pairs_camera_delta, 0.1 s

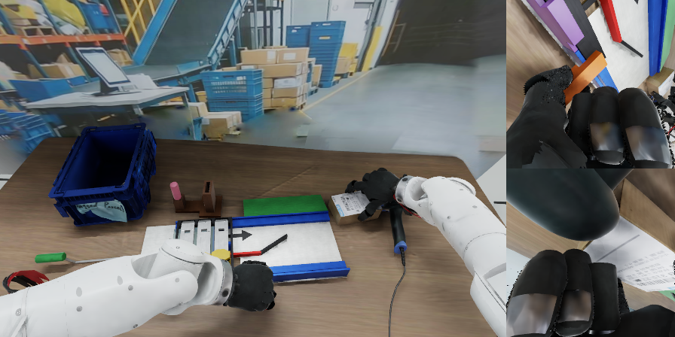R 320 110 817, -31 73 61, 20 68 -70, 67, tips -40 -100 195, -32 -189 195, -19 -128 102, 4 -122 105, 16 -120 95. L 3 273 632, -4 49 87, 99 -12 12, 19, tips -14 119 192, -17 154 195, -21 118 118, -1 113 120, 10 115 110. Camera 684, -1 -70 -71

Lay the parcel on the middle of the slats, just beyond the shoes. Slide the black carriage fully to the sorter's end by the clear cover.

R: position x=+0 y=+2 z=+0 rotation rx=-0.3 ry=+0.1 rz=-0.2 grip=-17 thumb thumb_x=+0 thumb_y=+0 thumb_z=+0 index index_x=+0 index_y=+0 index_z=+0 ring ring_x=+0 ring_y=+0 ring_z=+0 | L: position x=-3 y=+1 z=-1 rotation rx=+0.0 ry=+0.1 rz=+0.1 grip=-10 thumb thumb_x=+0 thumb_y=+0 thumb_z=+0 index index_x=+0 index_y=+1 index_z=+0 middle middle_x=+0 middle_y=+0 middle_z=+0 ring ring_x=+0 ring_y=+0 ring_z=+0
